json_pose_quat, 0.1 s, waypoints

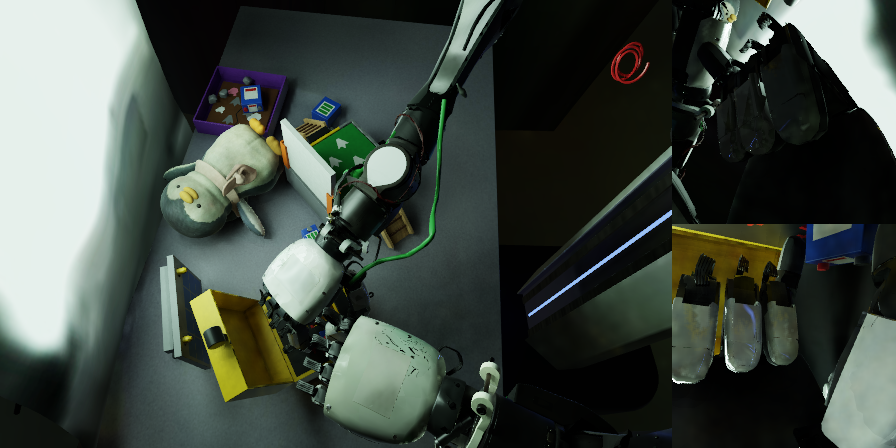R 470 238 67, -37 70 -61, -89 -46 0, 54, tips 40 112 71, 44 33 77, 24 75 5, 38 73 -10, 51 70 -25. L 437 282 189, 7 -74 -67, 93 -19 31, 35, tips 34 -99 76, 37 -39 78, 22 -73 12, 37 -72 -1, 51 -71 -14. Camera 461 380 678, 1 -46 -89, -100 -2 0
{"right": {"position": [0.470, 0.238, 0.067], "rotation": [0.226, -0.768, 0.466, 0.378], "gripper": 0.054, "thumb": [0.040, 0.112, 0.071], "index": [0.044, 0.033, 0.077], "middle": [0.024, 0.075, 0.005], "ring": [0.038, 0.073, -0.010], "little": [0.051, 0.070, -0.025]}, "left": {"position": [0.437, 0.282, 0.189], "rotation": [0.353, 0.745, 0.529, -0.202], "gripper": 0.035, "thumb": [0.034, -0.099, 0.076], "index": [0.037, -0.039, 0.078], "middle": [0.022, -0.073, 0.012], "ring": [0.037, -0.072, -0.001], "little": [0.051, -0.071, -0.014]}}

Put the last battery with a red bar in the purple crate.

{"right": {"position": [0.468, 0.241, 0.065], "rotation": [0.229, -0.767, 0.468, 0.374], "gripper": 0.000, "thumb": [0.041, 0.104, 0.070], "index": [0.045, 0.041, 0.075]}, "left": {"position": [0.437, 0.283, 0.189], "rotation": [0.353, 0.745, 0.529, -0.201], "gripper": 0.040, "thumb": [0.034, -0.099, 0.075]}}
